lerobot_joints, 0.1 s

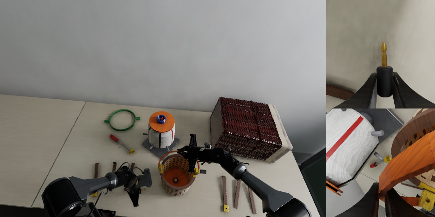R joints 31 83 -51 46 29 78, 285 -45 208, 36 65 -67, -89 3 -46, 6. L joints -44 82 -28 -6 34 33, 139 153 51, 4 -12 -99, -95 -32 -1, 16. Camera -111 36 962, 66 2 -75, 6 -100 3
{"right_j1.pos": 31.5, "right_j2.pos": 83.0, "right_j3.pos": -51.5, "right_j4.pos": 45.7, "right_j5.pos": 29.3, "right_j6.pos": 77.8, "right_grip.pos": 6, "left_j1.pos": -44.3, "left_j2.pos": 82.3, "left_j3.pos": -27.8, "left_j4.pos": -5.9, "left_j5.pos": 34.3, "left_j6.pos": 32.9, "left_grip.pos": 16}

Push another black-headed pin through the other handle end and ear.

{"right_j1.pos": 31.5, "right_j2.pos": 83.0, "right_j3.pos": -51.5, "right_j4.pos": 45.7, "right_j5.pos": 29.3, "right_j6.pos": 77.8, "right_grip.pos": 0, "left_j1.pos": -34.7, "left_j2.pos": 77.9, "left_j3.pos": -40.8, "left_j4.pos": -11.8, "left_j5.pos": 46.4, "left_j6.pos": 56.2, "left_grip.pos": 0}
